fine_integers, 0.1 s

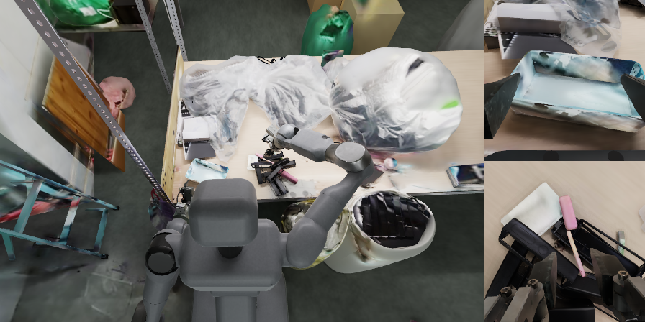R 589 -173 117, 26 22 -94, 74 -67 5, 34. L 422 203 125, 95 -16 -27, -17 -99 1, 88. Camera -177 -49 1339, 51 2 -86, 0 -100 -2
58938,-17293,11661,-27397,-12311,-5049,3401,42195,20332,12515,24115,-1885,18266,8820

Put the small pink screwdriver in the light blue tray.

60374,-16295,10738,-27352,-12979,-4039,2833,42195,20332,12515,24115,-1885,18266,8820
